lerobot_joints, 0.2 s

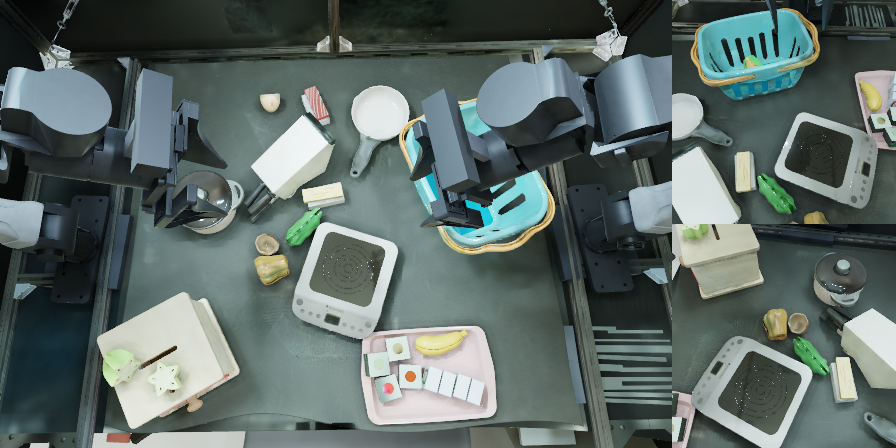R joints -6 78 76 -42 -7 -8, 0 -113 251, -10 72 -68, 99 14 1, 64. L joints 4 65 69 -41 -2 0, 12 154 274, 5 -80 -60, -100 -5 -2, 64. Camera -184 0 768, 28 1 -96, -2 -100 -1
{"right_j1.pos": -5.8, "right_j2.pos": 78.1, "right_j3.pos": 75.9, "right_j4.pos": -41.5, "right_j5.pos": -7.1, "right_j6.pos": -7.7, "right_grip.pos": 87, "left_j1.pos": 3.9, "left_j2.pos": 65.0, "left_j3.pos": 69.0, "left_j4.pos": -40.7, "left_j5.pos": -2.0, "left_j6.pos": -0.2, "left_grip.pos": 86}

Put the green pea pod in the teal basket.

{"right_j1.pos": -10.1, "right_j2.pos": 87.8, "right_j3.pos": 80.8, "right_j4.pos": -43.9, "right_j5.pos": -16.3, "right_j6.pos": -23.4, "right_grip.pos": 86, "left_j1.pos": 8.1, "left_j2.pos": 58.9, "left_j3.pos": 63.8, "left_j4.pos": -44.8, "left_j5.pos": -4.2, "left_j6.pos": -2.5, "left_grip.pos": 84}
